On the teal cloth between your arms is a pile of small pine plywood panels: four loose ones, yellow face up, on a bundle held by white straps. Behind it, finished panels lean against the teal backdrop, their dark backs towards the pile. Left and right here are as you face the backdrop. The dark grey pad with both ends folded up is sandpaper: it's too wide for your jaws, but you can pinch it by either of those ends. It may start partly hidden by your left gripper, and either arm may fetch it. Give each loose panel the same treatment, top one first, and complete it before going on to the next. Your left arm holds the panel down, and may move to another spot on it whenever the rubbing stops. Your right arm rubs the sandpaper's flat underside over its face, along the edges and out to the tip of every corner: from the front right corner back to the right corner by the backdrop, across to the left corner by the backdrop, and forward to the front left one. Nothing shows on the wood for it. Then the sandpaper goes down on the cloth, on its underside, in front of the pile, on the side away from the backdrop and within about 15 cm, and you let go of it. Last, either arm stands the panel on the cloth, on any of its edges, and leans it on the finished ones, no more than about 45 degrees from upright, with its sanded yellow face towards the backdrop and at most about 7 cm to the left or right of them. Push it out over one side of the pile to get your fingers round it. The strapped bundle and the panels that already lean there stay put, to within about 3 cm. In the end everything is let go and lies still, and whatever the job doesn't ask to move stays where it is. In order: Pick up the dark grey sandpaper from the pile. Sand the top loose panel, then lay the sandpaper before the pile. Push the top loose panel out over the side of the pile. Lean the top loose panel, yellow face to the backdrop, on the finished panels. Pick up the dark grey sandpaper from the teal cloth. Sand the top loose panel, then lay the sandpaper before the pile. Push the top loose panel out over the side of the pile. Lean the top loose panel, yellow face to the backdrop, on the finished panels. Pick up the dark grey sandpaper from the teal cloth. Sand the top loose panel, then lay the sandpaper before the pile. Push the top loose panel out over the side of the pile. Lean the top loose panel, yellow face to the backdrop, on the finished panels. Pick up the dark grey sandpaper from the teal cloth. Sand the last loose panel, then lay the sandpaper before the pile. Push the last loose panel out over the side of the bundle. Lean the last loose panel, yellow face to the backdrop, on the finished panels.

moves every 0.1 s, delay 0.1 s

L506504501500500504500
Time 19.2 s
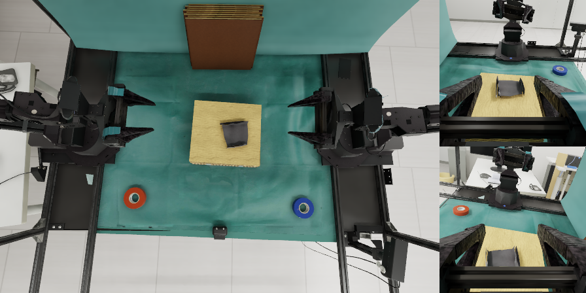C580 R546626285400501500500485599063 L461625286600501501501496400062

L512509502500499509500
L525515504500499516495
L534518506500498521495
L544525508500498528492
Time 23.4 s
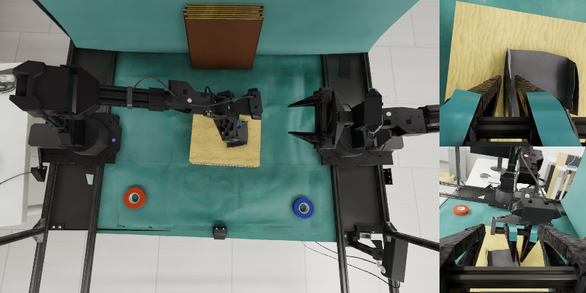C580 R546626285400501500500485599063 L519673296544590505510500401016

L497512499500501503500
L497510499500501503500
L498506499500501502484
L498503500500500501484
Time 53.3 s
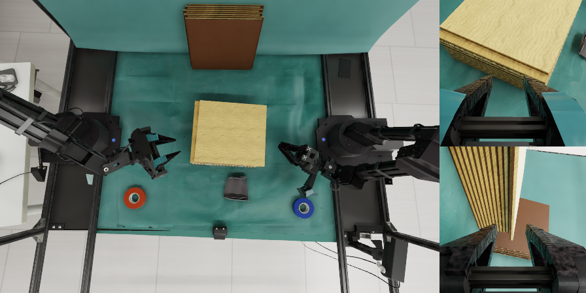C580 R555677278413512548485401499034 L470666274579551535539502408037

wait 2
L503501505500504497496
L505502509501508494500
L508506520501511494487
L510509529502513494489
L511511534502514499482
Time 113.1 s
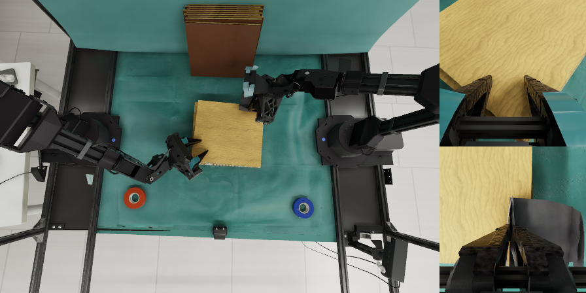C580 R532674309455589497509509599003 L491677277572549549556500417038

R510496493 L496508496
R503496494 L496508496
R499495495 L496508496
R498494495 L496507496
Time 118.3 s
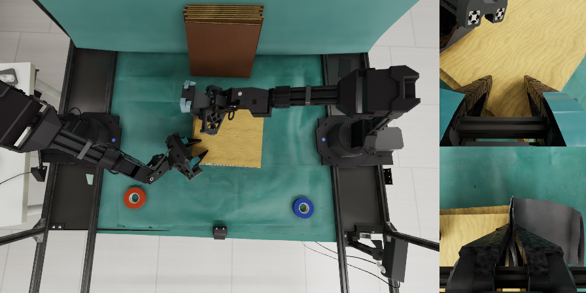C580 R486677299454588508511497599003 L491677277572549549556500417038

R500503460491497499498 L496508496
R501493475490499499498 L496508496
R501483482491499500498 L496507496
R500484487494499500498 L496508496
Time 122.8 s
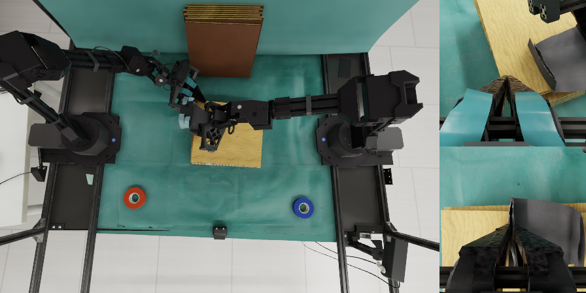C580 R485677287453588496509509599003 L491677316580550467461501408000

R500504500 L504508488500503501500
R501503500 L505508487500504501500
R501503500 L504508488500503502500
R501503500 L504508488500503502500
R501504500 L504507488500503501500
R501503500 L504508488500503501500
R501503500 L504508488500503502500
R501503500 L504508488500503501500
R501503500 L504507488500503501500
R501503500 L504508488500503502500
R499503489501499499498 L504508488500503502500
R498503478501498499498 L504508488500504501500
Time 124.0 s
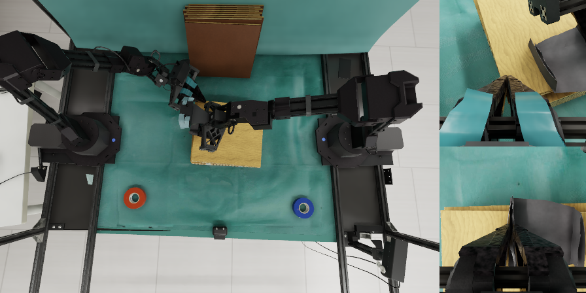C580 R485677287453588496509509599003 L491677316580550467461501408000

R497503462502495499498 L504508488500503501500
R496503446502493500498 L504508488500503502500
R496503433502490499498 L504508488500503502500
R497504426501489499498 L504508488500503502500
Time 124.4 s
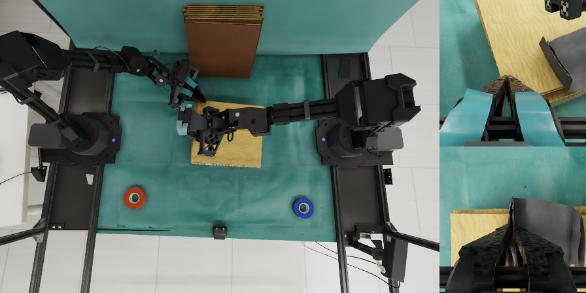C580 R483677280453588498506506600003 L491677316580550467461501408000

R498502426501490499498 L504508488500503502500
R498502429501490499498 L504508488500504502500
R502493429500492499498 L504508488500504502500
R506485430499494499498 L504508488500503501500
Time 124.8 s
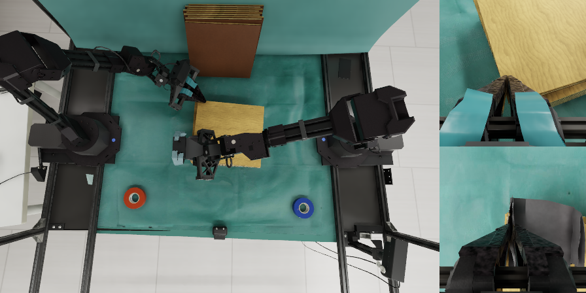C580 R482677261454589495499505600003 L491677316580550466461501408000

R519485426500498500498 L504508488500503501500
R528486428500501501498 L504508488500503501500
R539495441500503503498 L502504487499503502500
R550503453500503503498 L501499488500503501500
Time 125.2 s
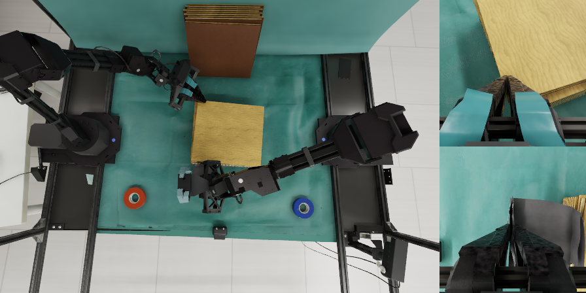C580 R492678236458591496501505600003 L491677316580550467461501408000

R556512474500502504498 L498493486500502501500
R558520489500502504498 L495486485
R551523497500502504498 L491486477500496500500
R543524499500501503498 L489485470500490498500
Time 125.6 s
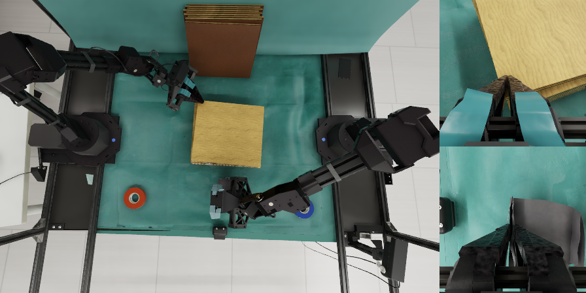C580 R512689231457590498507505600003 L487676315579553469464499407000

R525519497500499503498 L488490462500486498500
R510514497500498503498 L488493459500485498500
R502504498500498503498 L487496458500484498500
R501501498 L485497460499483498500
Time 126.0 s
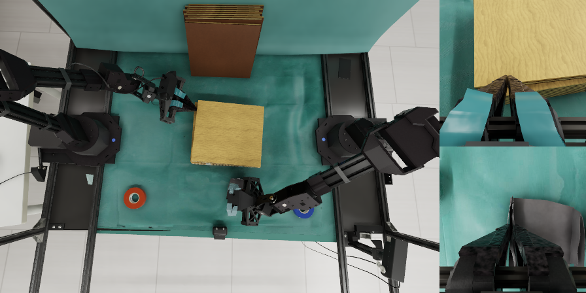C580 R518695231455589498507505600003 L482675305584553488485502401000

R501499498501499501528 L486500463498483499500
R501498498501499501528 L488501467497485499500
R501498497500499501519 L493501475497490499500
R501499498 L498505481496494499500
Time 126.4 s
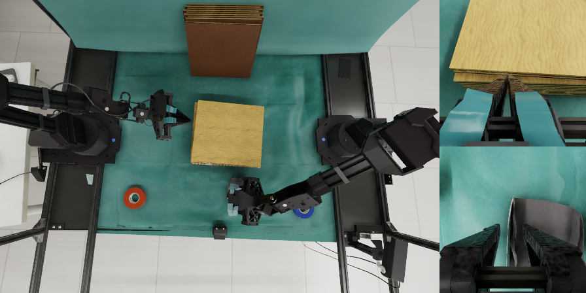C580 R519695231454589499506505600029 L477675296585552504502504400000

R500498498 L502510485497496499500
R502493499 L505511488
R503488498498499502500 L506509488
R506477498496497504500 L505504489
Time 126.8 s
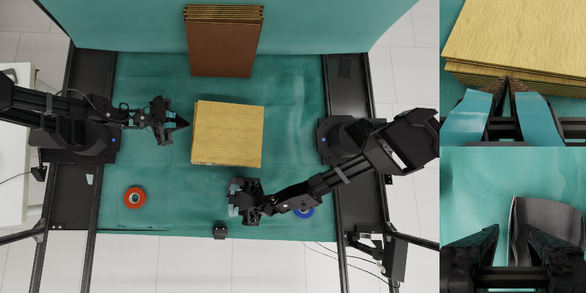C580 R519695231454589498506505600029 L477678295585552508509501400000

R508468498494496505500 L504501489500503499500
R515465500490491506500 L511499488500503499500
R522466503486487507500 L519499487500504499500
R524472508485487511500 L526497487501504498500
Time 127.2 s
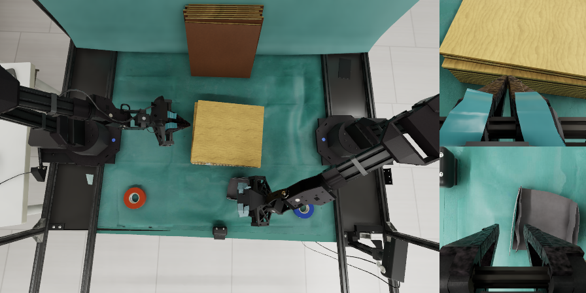C580 R526685229451586484492514599029 L479680295584553508509500400000

R522477512485489513500 L529495487501504498500
R522482513489490516500 L530495486500503498500
R521483513491493518500 L531495486500503498500
R520486511495493519505 L528496485501504498500
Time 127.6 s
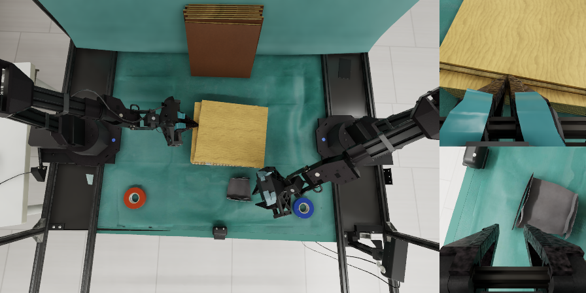C580 R535678233441572464474524593029 L487680295584553508510500400000

R513490509499496515505 L520497485501504498500
R514491510501498516500 L519497485500504498500
R500500500500500500500 L500500500500500500500
R500500500500500500500 L500500500
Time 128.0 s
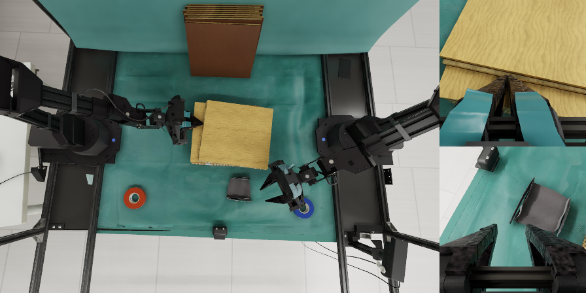C580 R540675235433562460464519591034 L489681297583554509510501401000

R497500502
R497499503 L502499497
R497500503 L503498495
R498501503 L503498495
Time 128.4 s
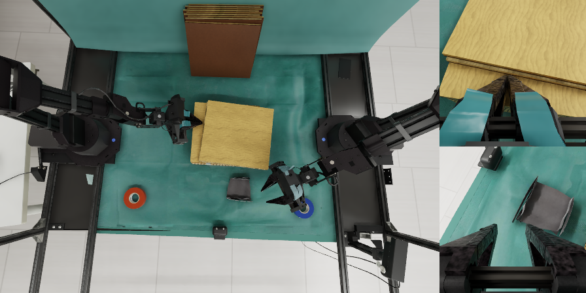C580 R540675234433562460463518591034 L488681298583555509510501401000

R497500503 L503499495
R501500506500501502500 L500492495500500499536
R505498508501501505500 L496486495500501499536
R512497513502501509500 L498485489500504497512
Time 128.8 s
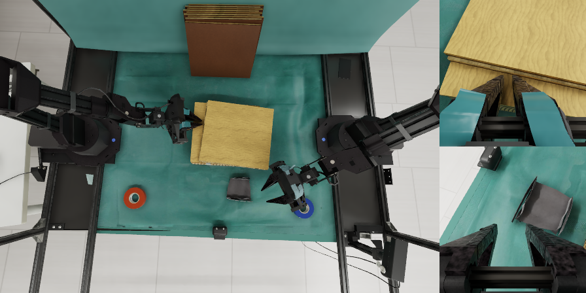C580 R540675236431561461462516591034 L487680298583555510512501401028

R518496516502501512500 L499488485500506497493
R524496517505500515500 L501493482500507497479
R527496519508499517500 L503494481501508496485
R527498522512500517500 L503499481501507496485
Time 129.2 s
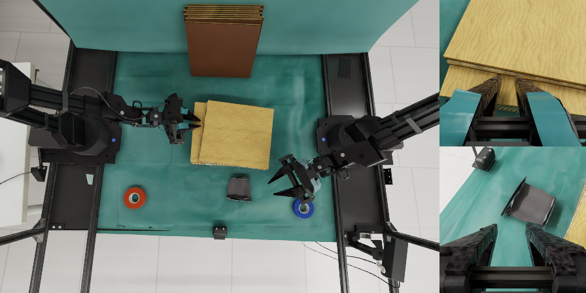C580 R548673242421550464460502591034 L487677296584553506507501400008

R525500524515501516500 L502504482501507497492
R522503526519502515500 L501505486500505498500
R518505528522503513500 L501502489500503499500
R515508531527504511500 L501501491
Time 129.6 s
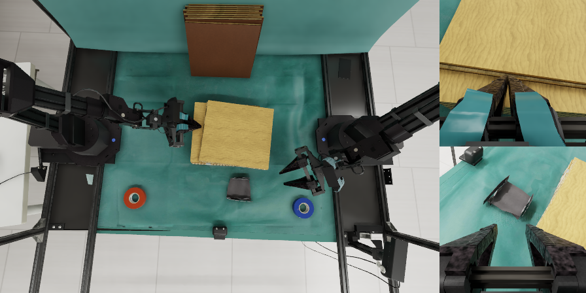C580 R555673251412539475462472588034 L487678293586551504504501400000

R512509532531506509500 L501501491
R509511533537507507500 L501501491500503500500
R508514535542508504500 L501500491500503500500
R506514536549511502500 L501500493
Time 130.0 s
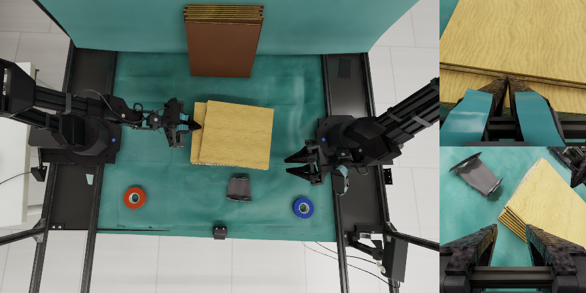C580 R558675262406535497473433569034 L487678292586551503502501400000

R506514536554512500500 L500501496
R505510529550513499500
R504508524545513498500
R503505517532511499500
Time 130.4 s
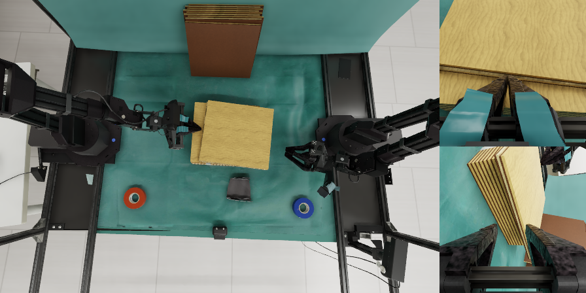C580 R560678274409527532478404518034 L487678291586551502501501400000

R502504511522509499500
R501502505511505500500
R501501502504502500500
hold
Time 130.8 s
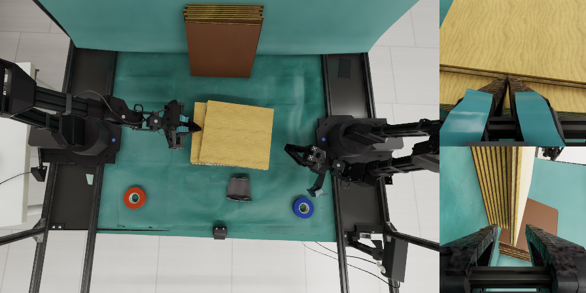C580 R560679277412520543478402501034 L487678291586551502501501400000

hold
hold
hold
hold
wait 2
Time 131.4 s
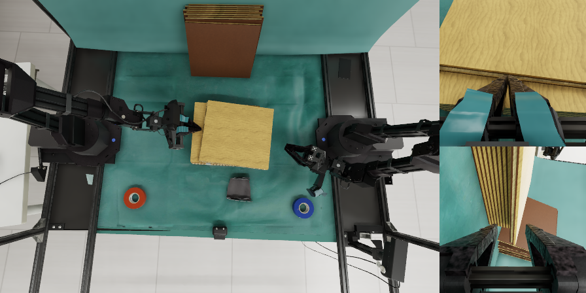C580 R561679277412520543478402501034 L487678291586551502501501400000

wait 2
L502500500
L504501499
L508501499
L514498498
L519495499
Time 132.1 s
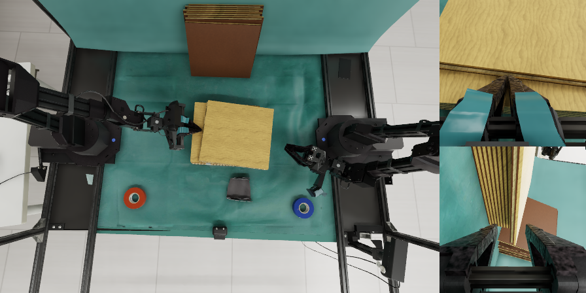C580 R561679277412520543478402501034 L488680291585552501502500400000

L519496499
L519496499
L519497498
L519497498
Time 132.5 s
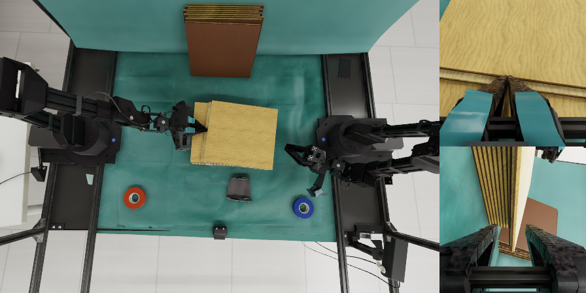C580 R561679277412520543478402501034 L494679290586551502502500400000

L519497498
L513497499
L507498499
L505498499
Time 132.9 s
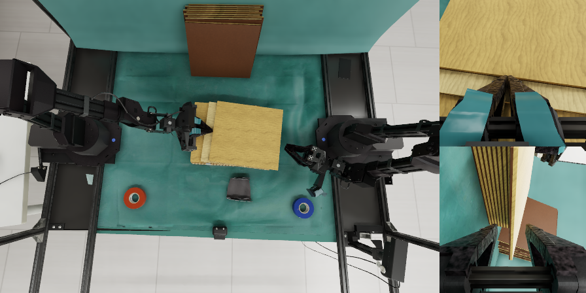C580 R561679277412520543478402501034 L497679290586552502502500400000

L504498500
L504497500
L504497500
L503498500
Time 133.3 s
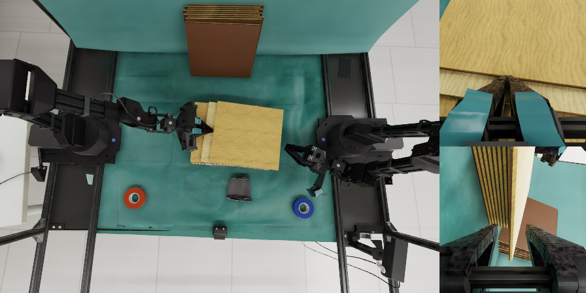C580 R561679277412520543478402501034 L498679290586552502502500400000

L502498500
L501498500
L501498500
L505499499
L510498498
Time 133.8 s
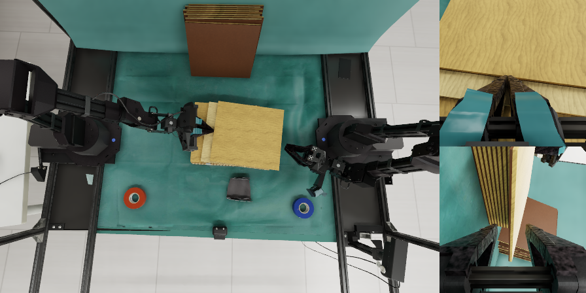C580 R561679277412520543478402501034 L499679290586551502501501400000

L507499499
L503500500
L496497501500499499500
L492493502500499498500
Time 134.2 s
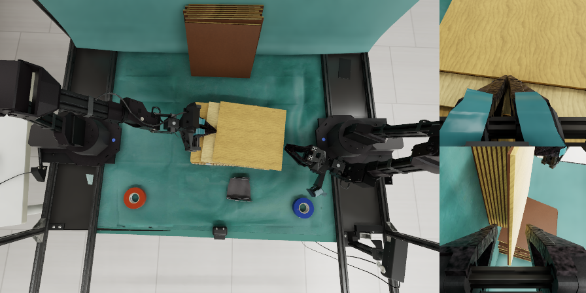C580 R561679277412520543478402501034 L501678290586551502501501400000

L484487500499497496514
L476482500498495495506
L467483491498491493509
L460487485498487493505
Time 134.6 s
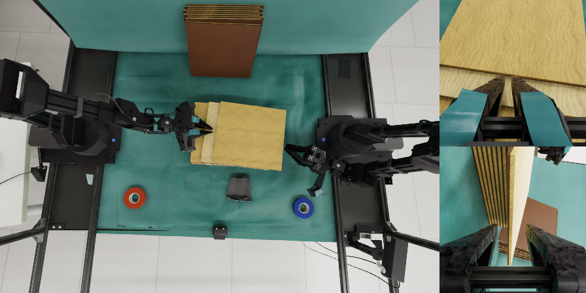C580 R561679277412520543478402501034 L495673289589546506507501400007

L456491478499484496516
L468496486498488498512
L465498487498486500507
R494500501 L463499490499484504510
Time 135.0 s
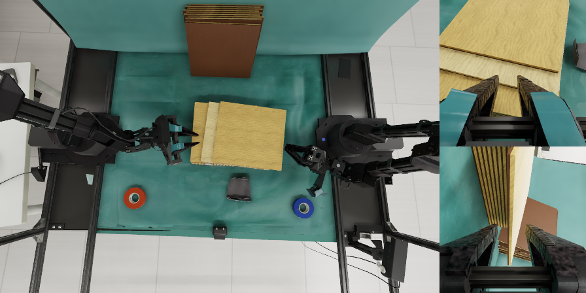C580 R561679277412520543478402501034 L484669281589541519521501402022

R488501502 L461498484499485506509
R481501503 L466500487498487507510
R477501503 L472501493497488507506
R480501501 L482500497497491506505
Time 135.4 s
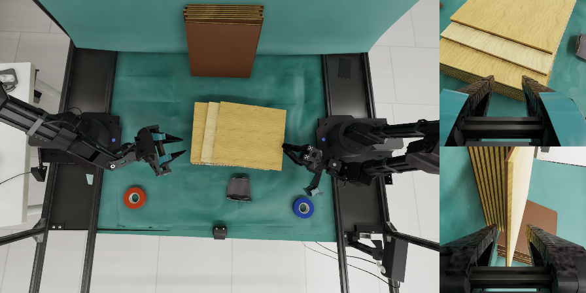C580 R556679277412520542478402500034 L473668275582547531534503406035

R484501501 L488499498497493504500
R490500499500500500487 L494499500498496502500
R494500499500501500487 L498500501
R496500498500501500492
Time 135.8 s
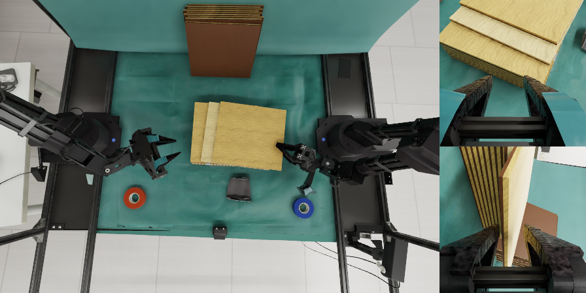C580 R552680278412520543478403500022 L470668274579551535539502408037

R497500499
R498500500
hold
hold
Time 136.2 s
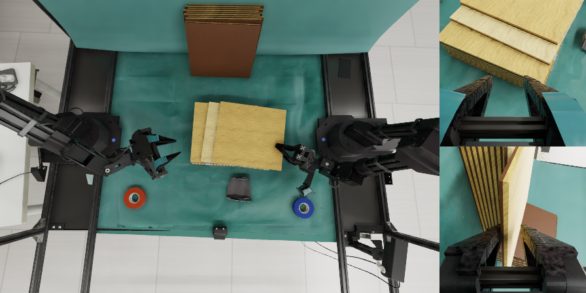C580 R552680278412520543478403500021 L470668274579551535539502408037

R499500499499500500479
R499500500499500500479
R500499500500500500491
R500500500500500500491
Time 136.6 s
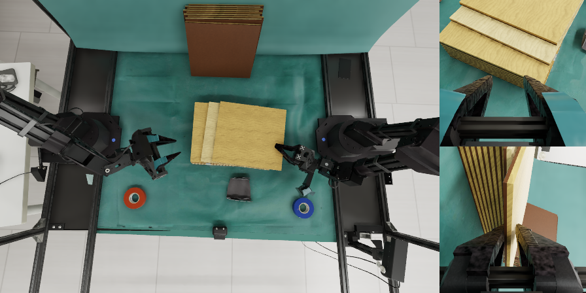C580 R552680278412520543478403501010 L470668274579551534539502408037

R500500500500500499491
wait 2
R500493500500500504492
R500486500501500508492
R500477500502500514492
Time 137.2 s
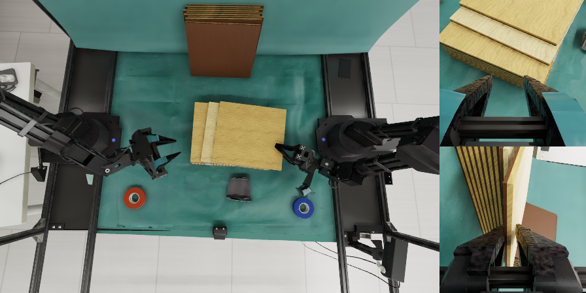C580 R551678278412517544481402501008 L470668274579551534539502408037

R501471500503499517494
R501473498503499516494
R501478498502499513494
R502487498502498507494
